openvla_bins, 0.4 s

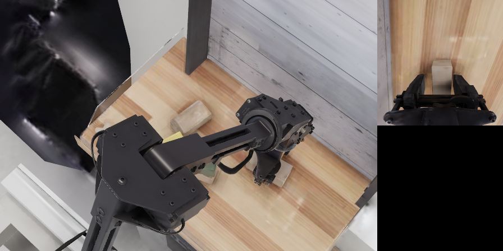R 121 54 903, 2 39 92, -53 78 -32, 47. Camera 877, 0 -40 -92

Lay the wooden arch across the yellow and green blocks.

128 128 130 128 128 128 217
